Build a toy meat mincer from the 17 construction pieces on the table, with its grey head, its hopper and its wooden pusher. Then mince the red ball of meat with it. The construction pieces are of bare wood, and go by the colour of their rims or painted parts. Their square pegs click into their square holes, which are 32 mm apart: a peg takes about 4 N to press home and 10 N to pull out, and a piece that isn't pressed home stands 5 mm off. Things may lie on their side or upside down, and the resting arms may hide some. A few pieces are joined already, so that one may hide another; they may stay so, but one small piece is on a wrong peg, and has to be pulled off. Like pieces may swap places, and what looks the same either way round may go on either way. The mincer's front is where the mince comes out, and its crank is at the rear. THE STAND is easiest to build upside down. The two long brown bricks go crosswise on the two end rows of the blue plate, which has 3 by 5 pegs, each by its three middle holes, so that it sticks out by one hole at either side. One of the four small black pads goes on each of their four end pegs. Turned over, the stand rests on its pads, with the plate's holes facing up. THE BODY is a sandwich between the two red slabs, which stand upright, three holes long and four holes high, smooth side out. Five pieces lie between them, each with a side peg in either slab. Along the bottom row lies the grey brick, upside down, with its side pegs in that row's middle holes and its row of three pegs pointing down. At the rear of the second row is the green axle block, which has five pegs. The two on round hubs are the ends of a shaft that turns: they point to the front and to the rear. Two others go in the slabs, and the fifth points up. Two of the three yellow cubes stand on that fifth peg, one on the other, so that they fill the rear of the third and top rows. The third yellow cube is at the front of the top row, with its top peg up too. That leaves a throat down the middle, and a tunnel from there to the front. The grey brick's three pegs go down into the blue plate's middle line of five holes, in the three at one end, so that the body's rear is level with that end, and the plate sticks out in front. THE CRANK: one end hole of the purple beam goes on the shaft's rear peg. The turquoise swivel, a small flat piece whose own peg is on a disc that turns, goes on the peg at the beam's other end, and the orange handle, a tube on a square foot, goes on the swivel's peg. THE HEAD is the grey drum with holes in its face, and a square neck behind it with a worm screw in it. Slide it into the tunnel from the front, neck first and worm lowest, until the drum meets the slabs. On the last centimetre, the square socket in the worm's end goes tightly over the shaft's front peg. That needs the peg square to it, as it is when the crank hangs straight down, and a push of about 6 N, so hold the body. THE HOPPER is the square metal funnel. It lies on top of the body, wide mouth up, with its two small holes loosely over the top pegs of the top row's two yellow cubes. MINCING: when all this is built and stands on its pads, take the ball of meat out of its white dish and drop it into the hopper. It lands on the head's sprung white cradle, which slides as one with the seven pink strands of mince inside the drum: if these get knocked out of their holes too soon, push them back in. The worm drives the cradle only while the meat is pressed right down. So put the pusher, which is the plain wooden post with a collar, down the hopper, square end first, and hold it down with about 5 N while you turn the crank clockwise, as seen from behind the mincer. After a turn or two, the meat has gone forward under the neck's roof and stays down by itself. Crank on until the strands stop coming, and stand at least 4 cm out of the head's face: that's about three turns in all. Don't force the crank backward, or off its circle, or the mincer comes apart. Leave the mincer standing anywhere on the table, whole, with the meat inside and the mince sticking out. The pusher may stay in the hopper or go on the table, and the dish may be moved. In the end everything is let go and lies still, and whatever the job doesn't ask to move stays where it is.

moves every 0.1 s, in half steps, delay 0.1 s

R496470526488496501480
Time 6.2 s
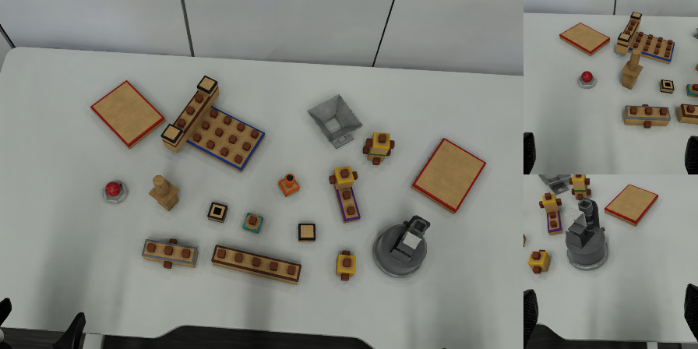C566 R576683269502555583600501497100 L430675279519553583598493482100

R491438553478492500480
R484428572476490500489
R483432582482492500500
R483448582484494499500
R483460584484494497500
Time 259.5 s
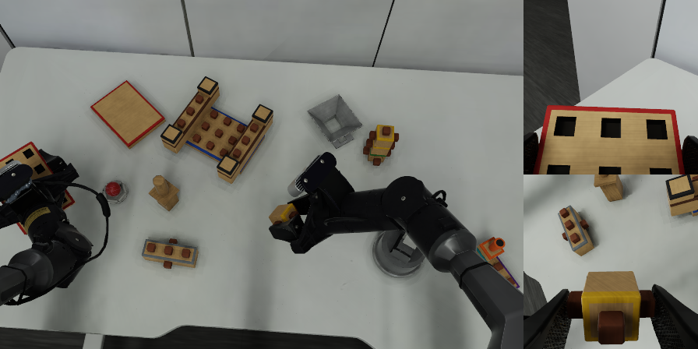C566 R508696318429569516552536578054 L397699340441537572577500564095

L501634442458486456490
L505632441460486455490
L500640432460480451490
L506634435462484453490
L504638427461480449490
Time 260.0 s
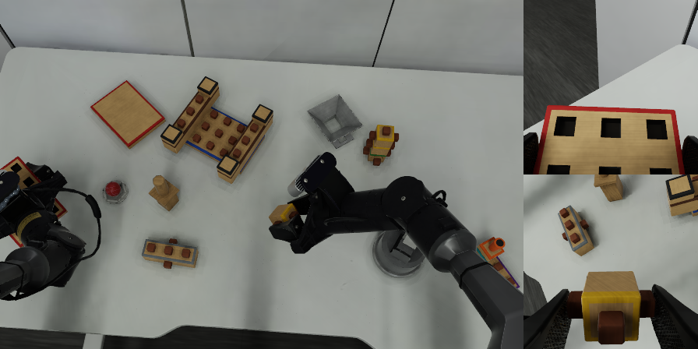C566 R508696318429569516552536578054 L391704335435544563570500572095

L506636427463480449490
L510642433466482451490
L519644440468486453490
L525640446470488454490
L525630448470490456490
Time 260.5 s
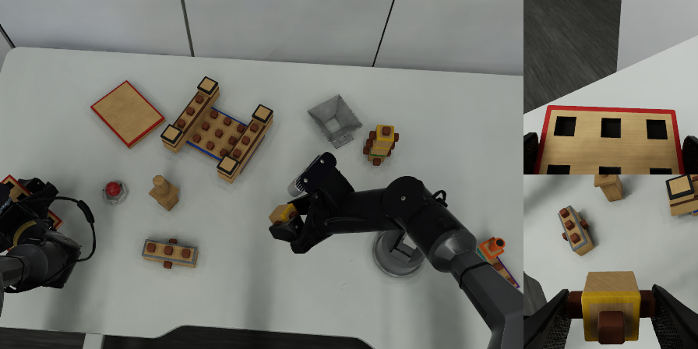C566 R508696318429569516552536578054 L387712330433550554562499578095

L523620446470490458490
L523616444470492460490
L523614444470490460490
L521614442470490460490
L521612440468488461490
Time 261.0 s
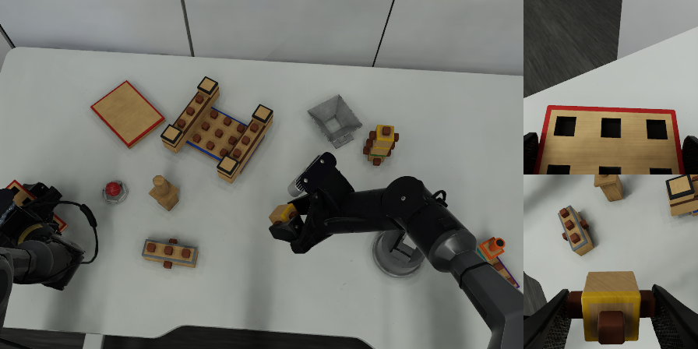C566 R508696318429569516552536578054 L387718330433552554561497579095

L521608440468488461490
L521604440469490463490
L523598440469490463490
L523596440469490463490
L523596440469490463490
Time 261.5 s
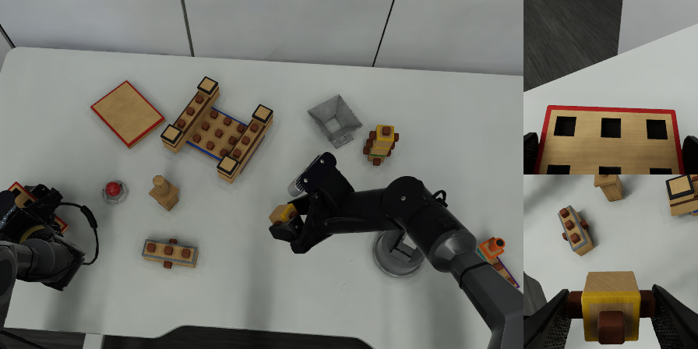C566 R508696318429569516552536578054 L387719330434552554561497579095

L523596440469490463490
L527590447471492462490
L531576459477494466490
L534560473481498470490
L532548481486502475490
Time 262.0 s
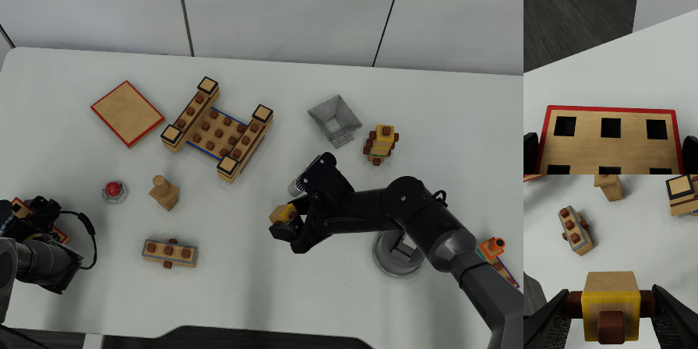C566 R508696318429569516552536578054 L386726324435561545556499583095

L529540487488504479490
L525532492490504483490
L520524494493502487490
L516516499495502490490
L510510499495502494490
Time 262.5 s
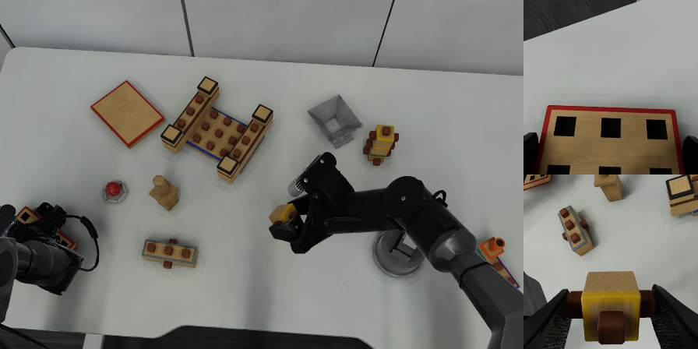C566 R508696318429569516552536578054 L389731322440568542556498583095

L506504501
hold
hold
L502502502500500500490
L500506502502500502490
L500506500
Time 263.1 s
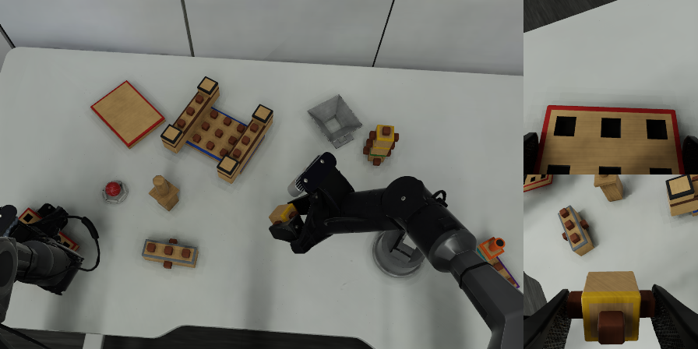C566 R508696318429569516552536578054 L389731322440568542556498583095

L500504500
L500504498
L500504498
L500504498
hold
L500504498
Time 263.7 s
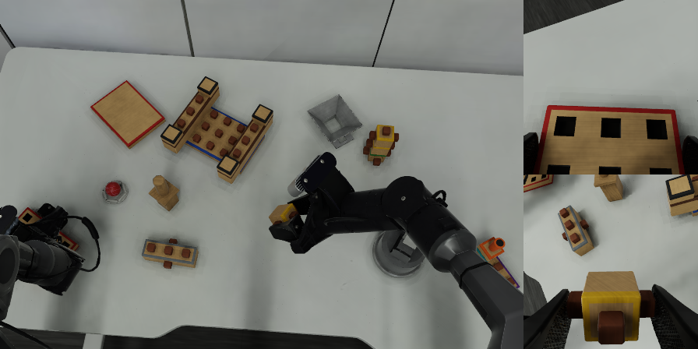C566 R508696318429569516552536578054 L389731323440567542556498583095

L502504498
L502504498
R498500498 L502504498500500498514
R496500498502502504490 L502504498500500498506
R496500498 L513482493500502500505
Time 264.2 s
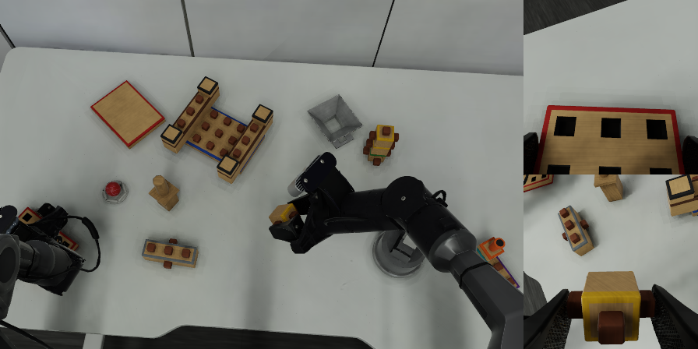C566 R508696318429569516552535578054 L389732323440567543556498583097

R496502496 L523458488
R495504494 L537440507503516506500
R497504494 L546438524505526512500
R497504494 L536456523505524510500
R498502496 L539458531507528513500
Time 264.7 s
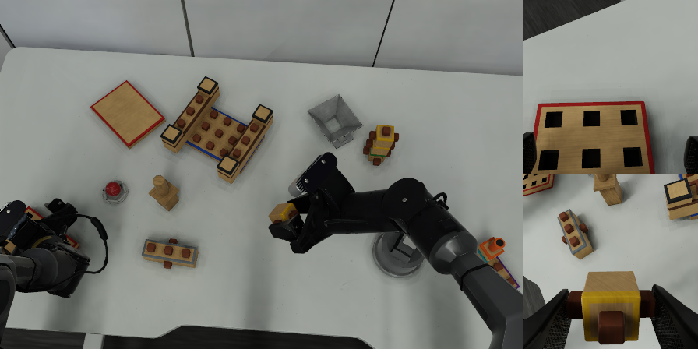C566 R508696319428568518552535578054 L396725324443566549564498577099

L542452538509532515500
L554444547514540519500
L561442551514544521500
L541454536511530515500
L545454534513530515460
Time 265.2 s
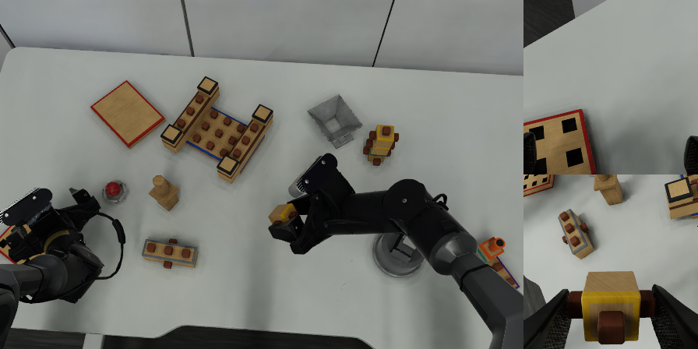C566 R508696318428567518552536577054 L407718332452558566581502558099

L554448537515532515460
L543454530513526513466
L549452530513528515485
L559448531516532517495
L549452528515526513500
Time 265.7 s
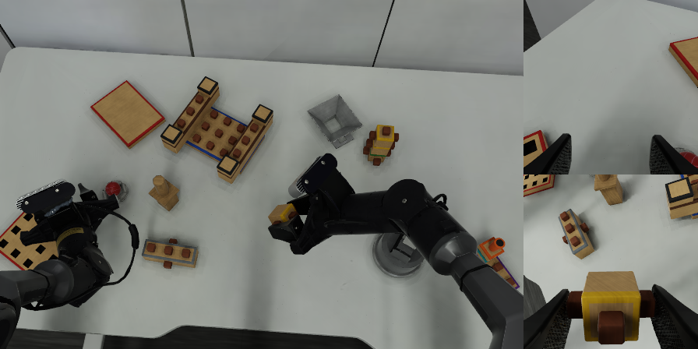C566 R508696318428567517552536577054 L417713337462552577591506541052

L555448527517528513500
L563446527517532515500
L552452523517526513500
L560450521517528513500
L570446520519532514500
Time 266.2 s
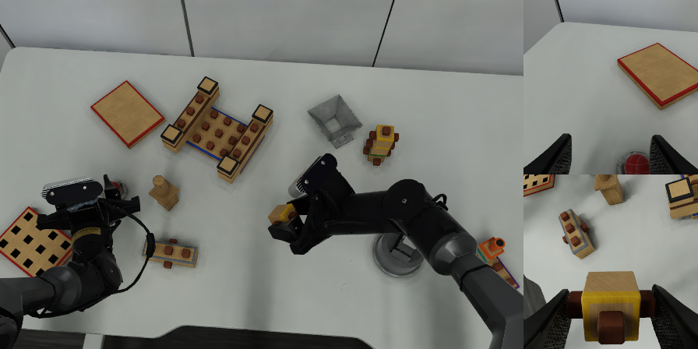C566 R508696318428567517552536577054 L427708340474545585596511524052

L556452515517526511500
L561450513517528513500
L571448510519532512500
L559454509517526511500
L565454506519528512500
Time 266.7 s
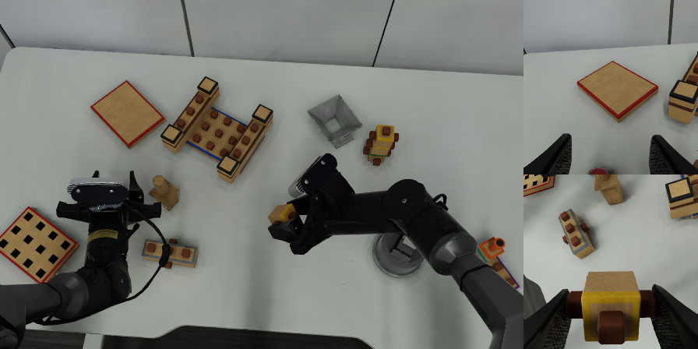C566 R508696318428567517552536577054 L441703341491538592598519502052

L572454502519530512500
L560458501517524511500
L564460496517528511500
L572460494519530512500
L562462495517526511500
